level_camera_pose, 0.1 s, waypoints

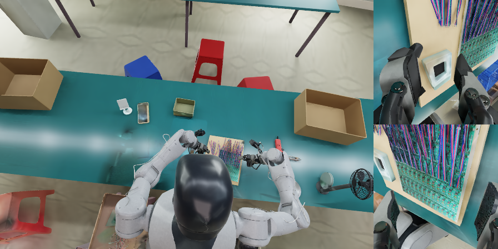R 404 1253 316, -55 82 13, 80 57 -19, 86. L 158 1264 377, 60 79 -13, 77 -61 -18, 32. Camera 1334, 2 91 42, 100 -2 0
R601813329445582513580557481086 L540816344560579487577439482032

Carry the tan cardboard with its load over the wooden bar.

R600815329445583513580556481085 L540817344560579487577439482032
